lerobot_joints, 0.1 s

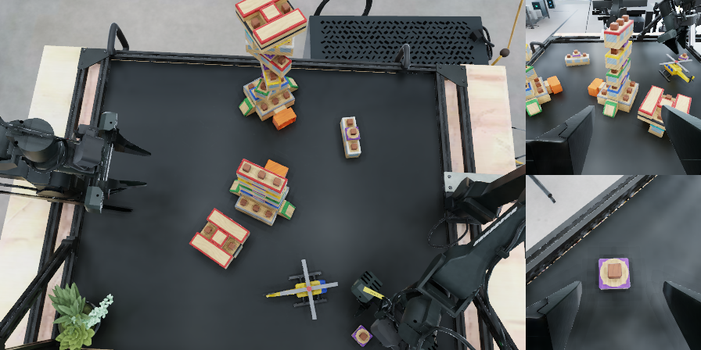R joints 55 88 38 -6 5 8, -276 -242 44, -41 41 -82, 70 71 0, 69. L joints 0 14 22 -27 0 0, -1 234 201, -1 -94 -33, -100 1 1, 56. Camera -223 -13 959, 28 2 -96, 5 -100 0
{"right_j1.pos": 54.7, "right_j2.pos": 87.8, "right_j3.pos": 38.4, "right_j4.pos": -5.9, "right_j5.pos": 5.1, "right_j6.pos": 7.5, "right_grip.pos": 86, "left_j1.pos": -0.3, "left_j2.pos": 14.1, "left_j3.pos": 21.9, "left_j4.pos": -27.2, "left_j5.pos": -0.5, "left_j6.pos": 0.2, "left_grip.pos": 70}

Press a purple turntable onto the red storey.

{"right_j1.pos": 55.9, "right_j2.pos": 89.3, "right_j3.pos": 38.7, "right_j4.pos": -5.4, "right_j5.pos": 5.4, "right_j6.pos": 7.9, "right_grip.pos": 87, "left_j1.pos": -0.3, "left_j2.pos": 14.1, "left_j3.pos": 21.9, "left_j4.pos": -27.2, "left_j5.pos": -0.5, "left_j6.pos": 0.2, "left_grip.pos": 72}
